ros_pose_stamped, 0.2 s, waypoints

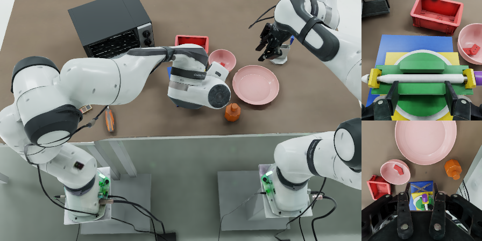R 384 -283 231, -2 35 -94, -100 -8 -1, 41. L 326 -46 142, 63 14 -76, 21 -98 0, 62. Camera -317 18 1165, 42 0 -91, -2 -100 -1
right_pose: {position: {x: 0.3842, y: -0.2832, z: 0.2306}, orientation: {x: -0.722, y: 0.669, z: 0.128, w: 0.122}}
right_gripper: {position: 0.0415}
left_pose: {position: {x: 0.3263, y: -0.0456, z: 0.1421}, orientation: {x: -0.934, y: -0.097, z: -0.342, w: 0.038}}
left_gripper: {position: 0.0624}

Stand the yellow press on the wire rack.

right_pose: {position: {x: 0.3840, y: -0.2833, z: 0.2304}, orientation: {x: -0.722, y: 0.669, z: 0.128, w: 0.122}}
right_gripper: {position: 0.0416}
left_pose: {position: {x: 0.3277, y: -0.0387, z: 0.1779}, orientation: {x: -0.935, y: -0.098, z: -0.339, w: 0.039}}
left_gripper: {position: 0.0222}
